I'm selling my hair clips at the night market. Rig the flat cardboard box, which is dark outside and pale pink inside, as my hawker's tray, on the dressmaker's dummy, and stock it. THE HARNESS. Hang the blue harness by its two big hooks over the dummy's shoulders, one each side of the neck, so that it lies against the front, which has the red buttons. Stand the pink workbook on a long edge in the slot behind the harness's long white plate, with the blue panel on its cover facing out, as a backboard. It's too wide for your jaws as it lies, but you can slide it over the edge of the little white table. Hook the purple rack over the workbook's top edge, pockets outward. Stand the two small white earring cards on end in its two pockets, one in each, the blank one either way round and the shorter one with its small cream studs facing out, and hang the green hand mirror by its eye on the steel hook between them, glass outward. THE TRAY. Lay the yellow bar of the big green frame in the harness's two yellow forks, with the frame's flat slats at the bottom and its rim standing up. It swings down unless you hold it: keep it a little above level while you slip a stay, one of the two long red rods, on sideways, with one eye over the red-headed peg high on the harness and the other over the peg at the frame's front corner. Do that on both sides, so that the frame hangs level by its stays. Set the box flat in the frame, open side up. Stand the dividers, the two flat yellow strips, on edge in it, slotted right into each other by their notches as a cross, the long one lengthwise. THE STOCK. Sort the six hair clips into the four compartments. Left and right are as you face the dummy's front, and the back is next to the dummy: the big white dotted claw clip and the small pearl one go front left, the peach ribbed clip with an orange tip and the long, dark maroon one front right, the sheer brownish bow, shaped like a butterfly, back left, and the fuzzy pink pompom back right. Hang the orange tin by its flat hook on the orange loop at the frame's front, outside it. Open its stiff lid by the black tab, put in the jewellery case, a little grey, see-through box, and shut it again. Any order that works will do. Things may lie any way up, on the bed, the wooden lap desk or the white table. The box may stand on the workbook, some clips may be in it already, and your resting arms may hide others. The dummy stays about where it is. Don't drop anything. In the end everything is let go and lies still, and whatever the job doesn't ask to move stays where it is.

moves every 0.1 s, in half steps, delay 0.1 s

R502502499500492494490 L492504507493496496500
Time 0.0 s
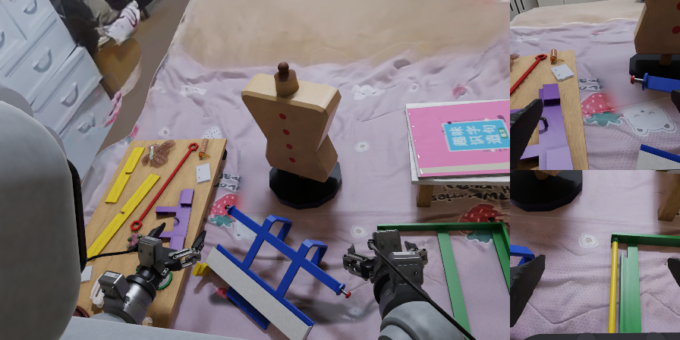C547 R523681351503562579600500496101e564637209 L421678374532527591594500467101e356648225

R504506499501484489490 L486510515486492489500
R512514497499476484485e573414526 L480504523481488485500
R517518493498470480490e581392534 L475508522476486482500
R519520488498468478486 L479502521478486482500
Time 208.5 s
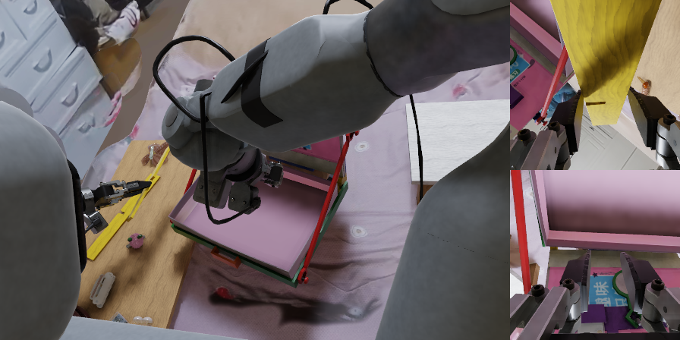C547 R474644370510587548408490538029e538531305 L401663395571548552434571525038e315590279

R449494488497496505500 L535480469498502486490
R439492485496498507500e483516522 L542478460498502480490
R428488482496496507500e479518527 L550478452495504476490
R446494487497496505500 L535488464495502485490
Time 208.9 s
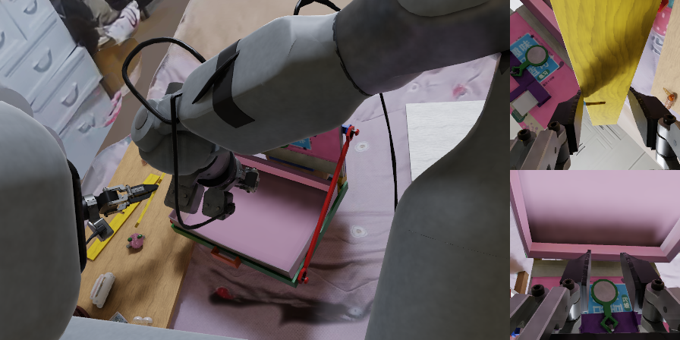C547 R464642367506588547408487536029e534532308 L407659389576541550442578525038e314594275

R449490490497496505500 L537488462497502484490e502520479
R441486484495498506500 L545484455496504480490
R430480483495496506500 L553484447495504476490
R455486490e489520520 L532488468498502486490
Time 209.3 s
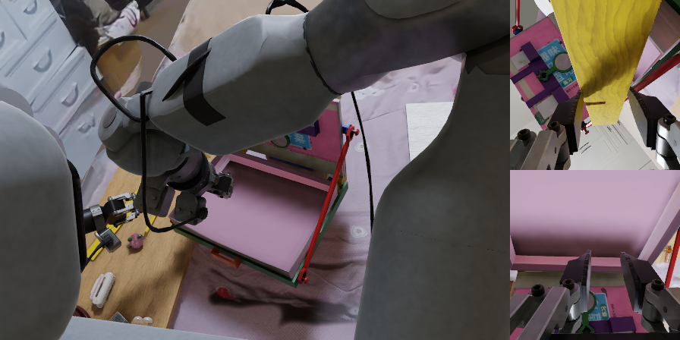C547 R451640363501590544407485534029e529534311 L417655380583530548455586524038e314597270

R467490493499498502500e497524520 L533494463496502487490
R464492490495498506500 L543486456494504481490
R457486490495498506500 L554486444493504475490
R474490495 L533494465496502487490
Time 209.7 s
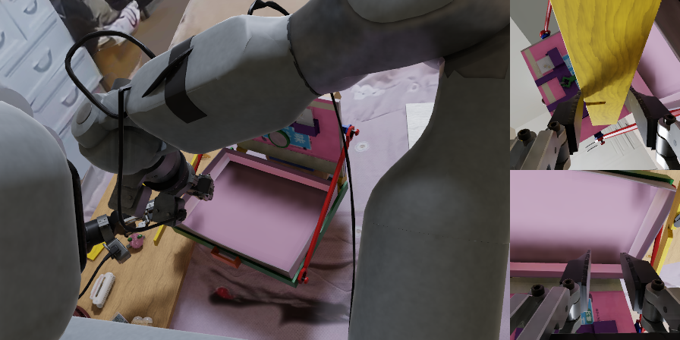C547 R445638362499590543407483533029e527536314 L423654373586522545465591522038e314599269

R489498497 L532496466496502487490
Re505514509 L535490464497502484490
Re507516510 L538494460495504485490
L531492470496504487490
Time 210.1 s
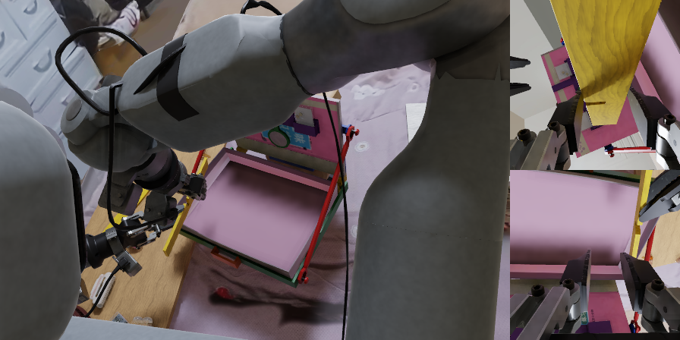C547 R442637362498591542407483533029e526537315 L430652366589514544475595520038e314599269

L521496479498502492490e502510499
L516496483498502494490e502514493
L516494485498500492490
L515494487500500492490
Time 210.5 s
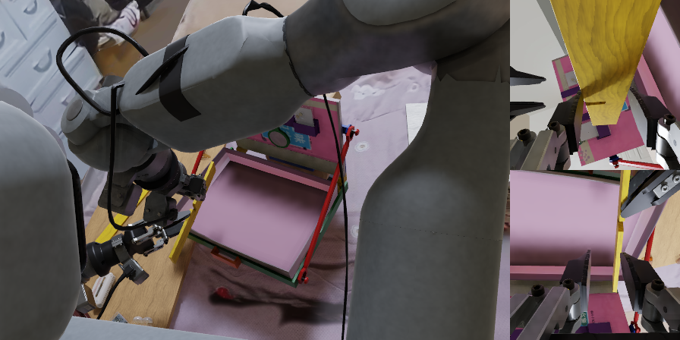C547 R442637361498591542407483533029e527538316 L434651361590509542482597518038e315600269

L513496488500502494490
L511498488499502496490
Re506510505 L510496491499500496490
Re506510505 L512494490498500494490
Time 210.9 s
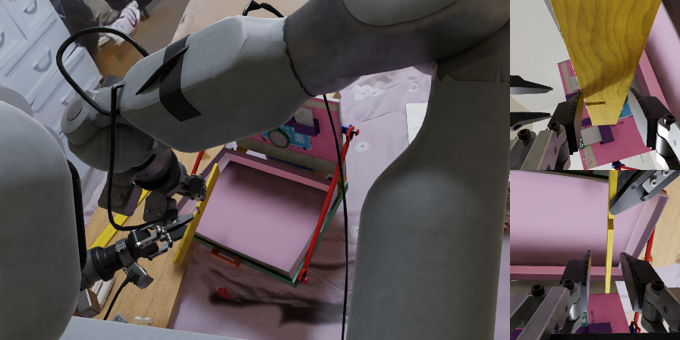C547 R442637361498591542407483533029e527538316 L436651359591506542485597518038e315601269

L508496493
L505498496
L501498498
L502498499
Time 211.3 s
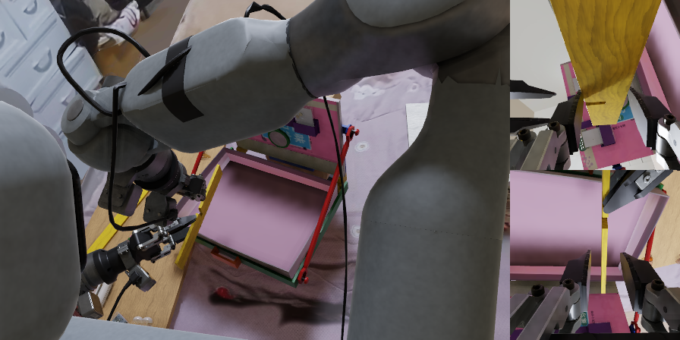C547 R442637361498591542407483533029e527539316 L438651358591505542487598517038e315603269

hold
hold
hold
hold
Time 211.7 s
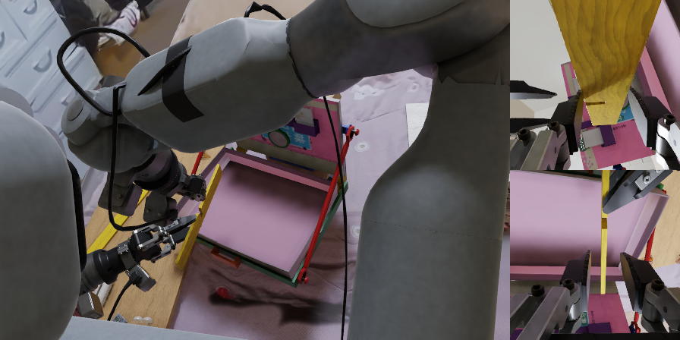C547 R442637361498591542407483533029e527539317 L438651358591505542487598517038e315603269

R499520511
R499536517500498500500
R500536515
R501528512
R500524513
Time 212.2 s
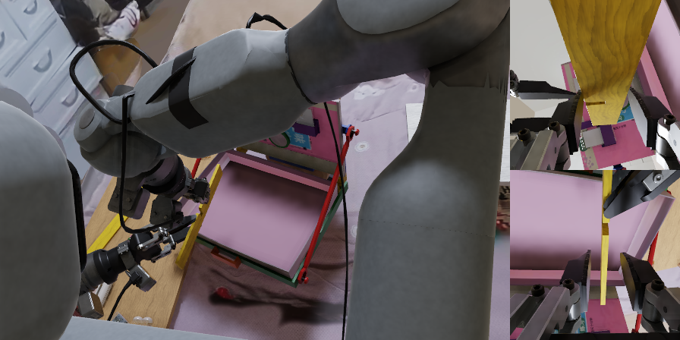C547 R442642364498591542407483532029e527542319 L438651358591504542487598517038e315603269

R499524511e503526516
R498516507e506526513
R497514503
R498510507
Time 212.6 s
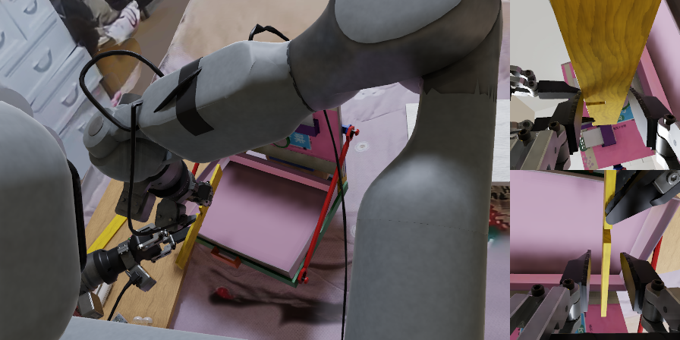C547 R442647365498591542407483532029e526546321 L438651358591504542487598517038e315603269

R500512508
R500514508
R500516508e505524511
R500510506e507524510
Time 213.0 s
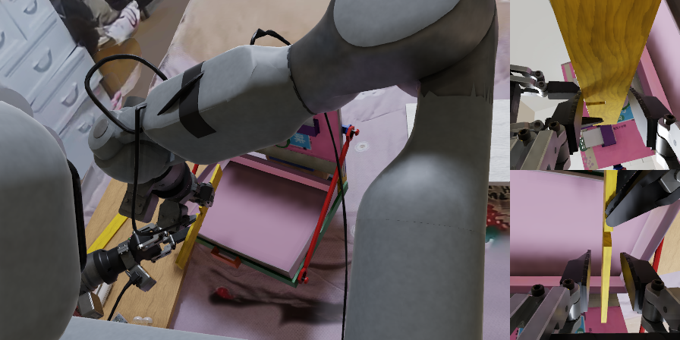C547 R442649367498591542407483532029e526548322 L438651358591504542487598517038e315603269

R499506502501500502471
R497500503501500502471
R498500501500500500482
R500500500500500500495
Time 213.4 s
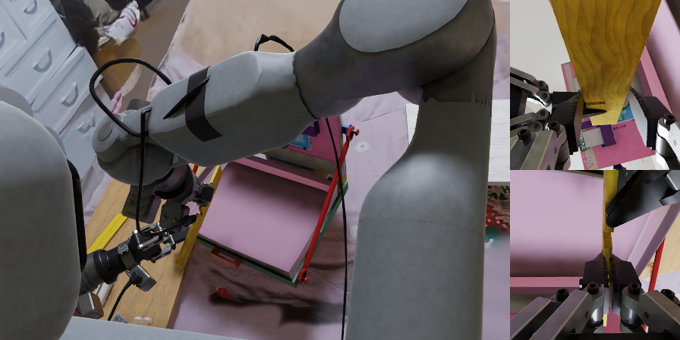C547 R442650367498591542407482532006e527551323 L438651358591504542487598517038e315603269

R500500500500500500495
R500500500500500500495
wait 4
L500498500500500500520
L500498500500500500520
L500500500500500500518
L498502501500500500506
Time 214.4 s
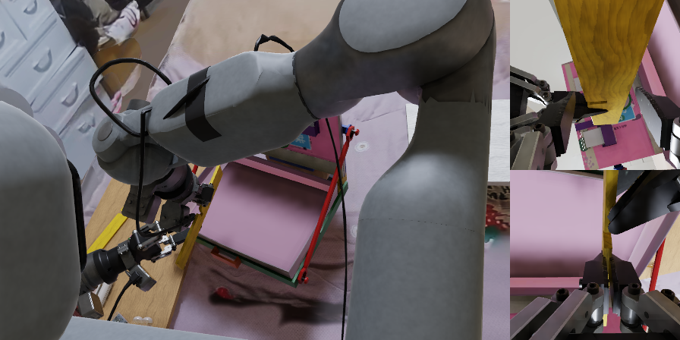C547 R442650367498591542407482532006e527551323 L438650358591504542487598517054e315603269

L498502501
L498502501
hold
L474502489
L451500477
R517508516493504498495 L443506475
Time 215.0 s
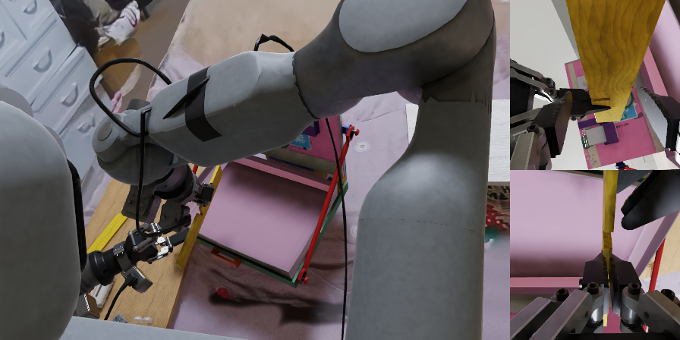C547 R442650367498591542407482532006e527551323 L435649356591503541488598518057e315601267

R535518533487508498495 L439504478
R550524548484514496495 L462502492
R554526549482516495495 L484502503
R550524548482514497495
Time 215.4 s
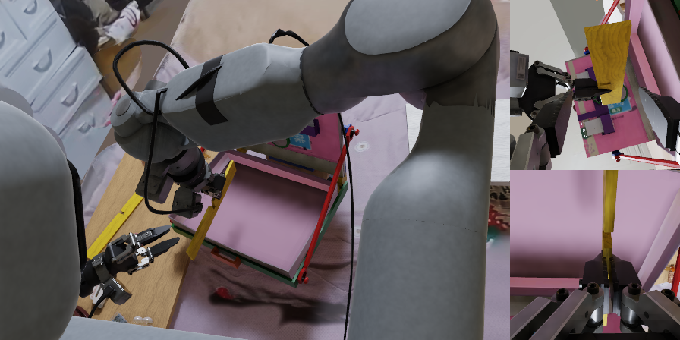C547 R449653373502594534408488538006e529553324 L427650352591504542488598518057e315600256

R547522547485514498495
R541520540487512498495
R534518532489510497495
R526516526491508498495
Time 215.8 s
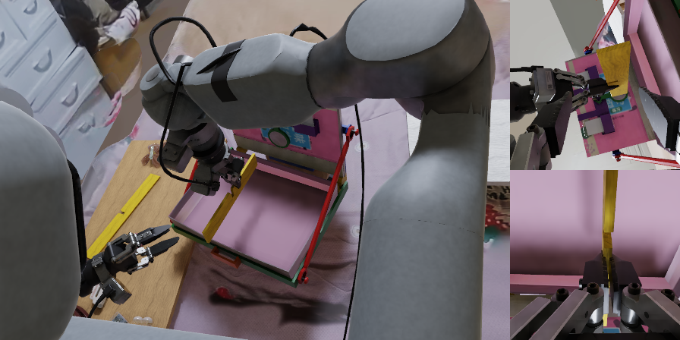C547 R458657381506597523411495546006e529557326 L427650352591504542487598518057e315600256

R520512519493506498495e488498503
R515512514495504497495e488496501
R512510513
R512510511498504499495
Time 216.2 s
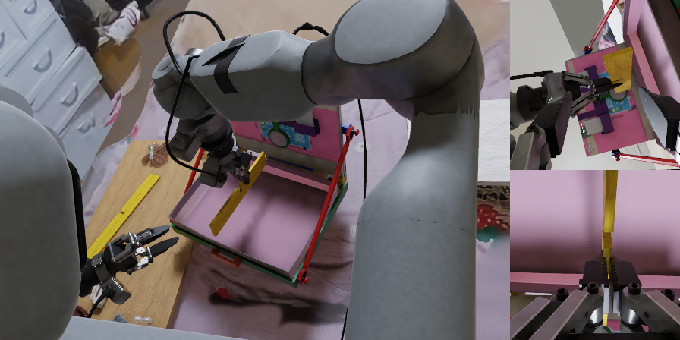C547 R461660385508598519413498549006e527559327 L426650352591504542487598517057e315600256

R511512507
R509512508496502499495
R508514506496502499495
R508512506
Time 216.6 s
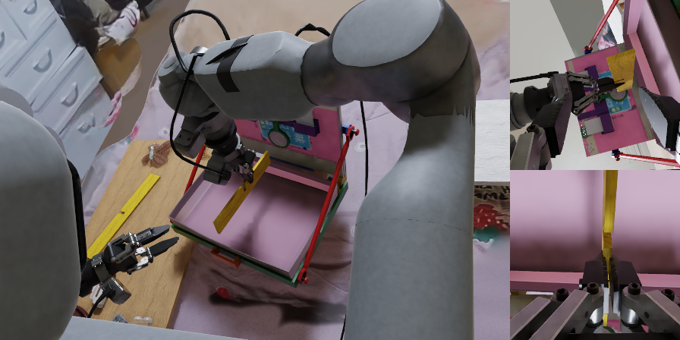C547 R463662386509598517414499550006e526560327 L426650353591504542487598517057e315600256

R504506501
hold
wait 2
R504510499497502503495
R508516500497502505495
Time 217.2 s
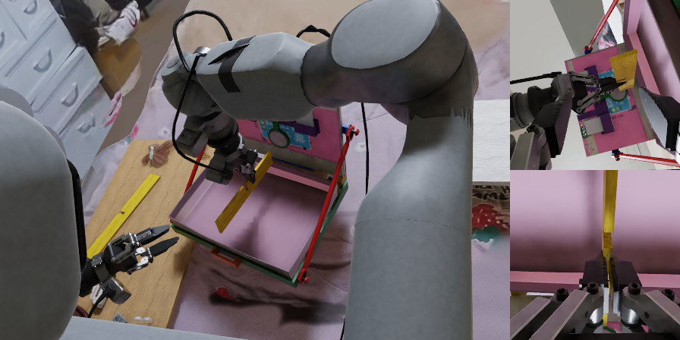C547 R464663386509598516414500551006e526561327 L426650353591504542487598517057e315600256

R507520502
R502522499
R500522500
R502522501
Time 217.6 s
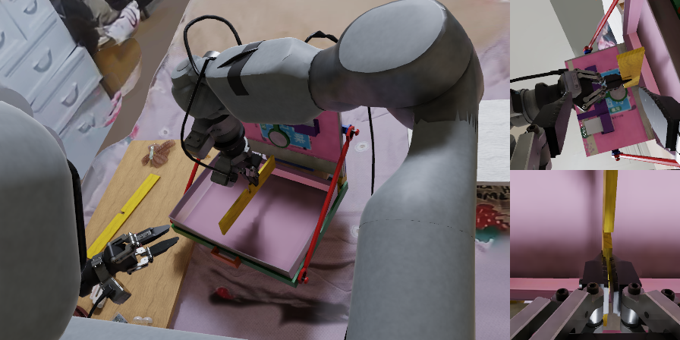C547 R465666387507598516414498551006e528563328 L426650353591504542487598517057e315600256

R504518505505500496495
R504516507510502493495
R498516499510500493495
R497516497508498493495
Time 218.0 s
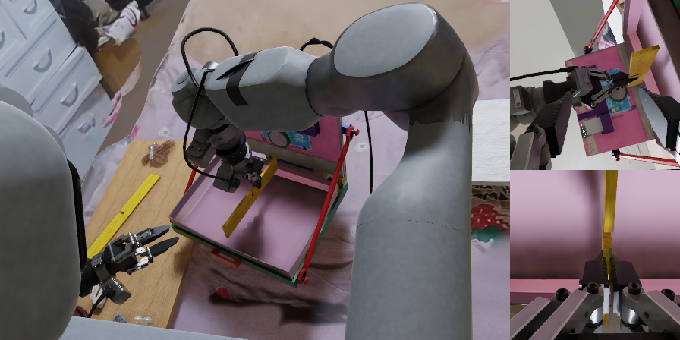C547 R465670388511597520415499552006e527564328 L426650353591504542487598517057e315600256

R499516496
R499518496
R499522498
R499524496e506526505
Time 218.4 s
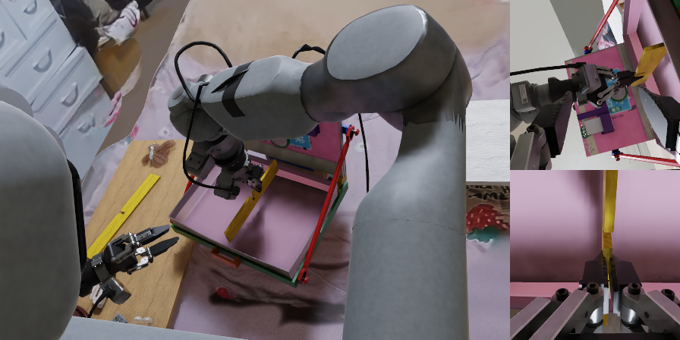C547 R465673388513596523414499552006e526565329 L426650353591504542487598517057e315600256

R499522498e507528504
R498518499
R498514501
R499512502
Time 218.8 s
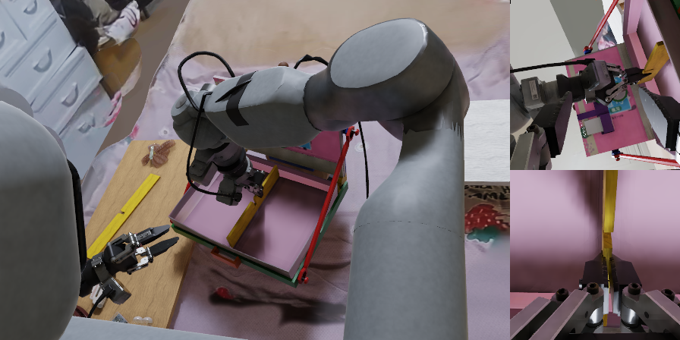C547 R465677387513597523414499551006e526568330 L426650353591504542487598517057e315600256

R500516500
R500514500
R500510500e505516503
R499504502e506514500
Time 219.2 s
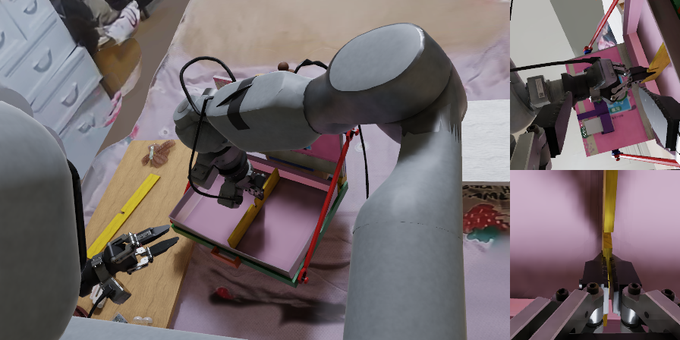C547 R465679387513596523414499551006e526570330 L426650353591504542487598517057e315600256

hold
hold
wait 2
R499502498499500502518 L482512510505500509500
R499502498499500502518 L464522519508500519500
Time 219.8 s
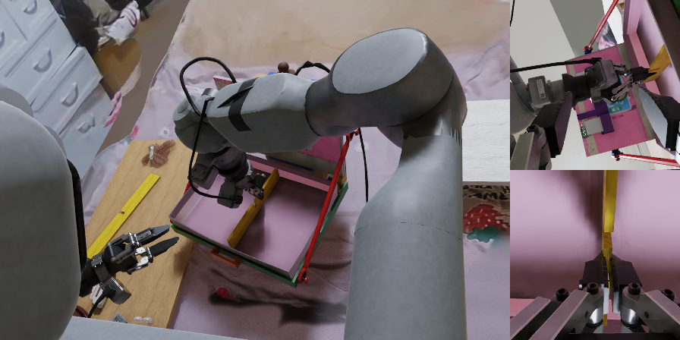C547 R465679388513597523414499551007e526571330 L426650353591505541486597518057e315600256

R502500499500500500515 L446528530509500524500
L441530532510500528500
L450526529509498522500
R497482497 L452524527509498522500
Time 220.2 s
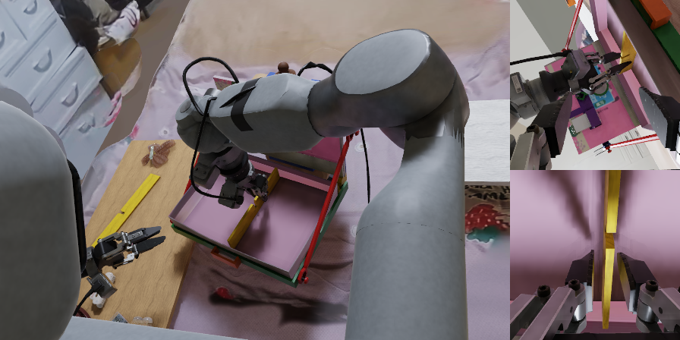C547 R465680388512597522414499552023e527571330 L417656358589518541470592524057e316599254

R493464492 L446532529510500526500
R494462493 L452524527508498521500
R496464495 L452526527509498522500
R498464492 L444530529510500528500e497486509
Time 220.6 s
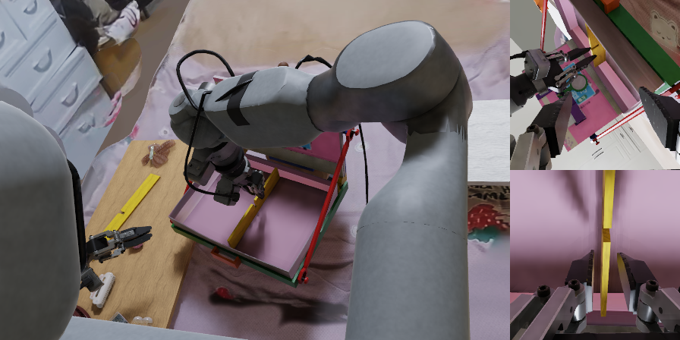C547 R464674386512597522414499552023e527568329 L406662363585531543454583531057e315598254

R494466495 L452522527509500522500e497484511
R498480499 L452524527509500522500
R500492500 L444532529510500526500
R502496499 L452524527509500522500
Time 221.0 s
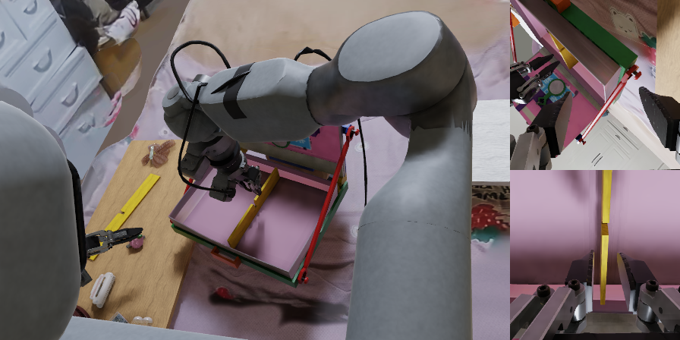C547 R463670385512597523414499551023e528566329 L397667367579541545442573536057e315597255

R502496499 L452524527509500522500
R502496499 L446530530510500526500
R500496500 L452524527509498522500
R500496500 L454524526509498522500
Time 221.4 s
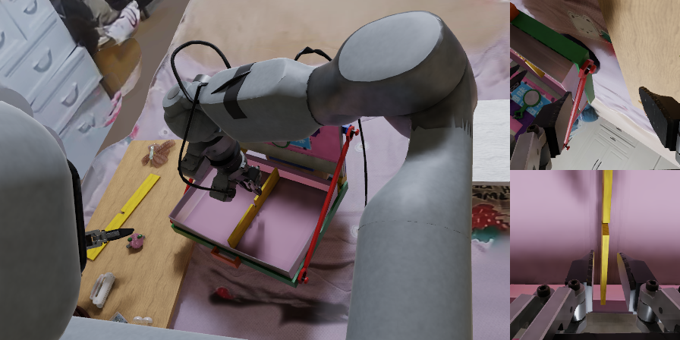C547 R464670385512597523414499551023e528566329 L387672373571551547430560540057e315596257

L446530529510500526500
L454524526509500522500
L452524527509500522500
L446530529510500526500
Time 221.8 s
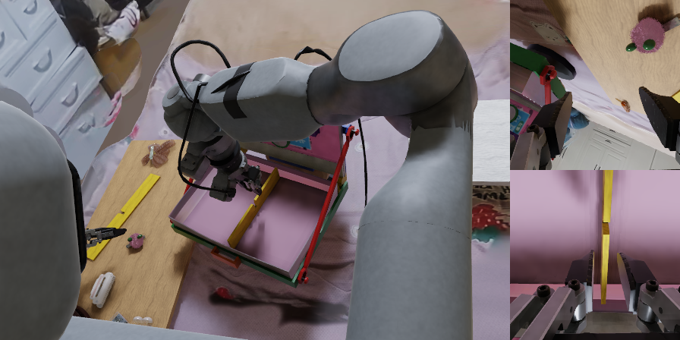C547 R464670385512597523414499552023e528566329 L378678378562560551422544543057e314595259

L453524524508500521500
L453524524508500521500
L444530529510500526500
L454528522507500523500
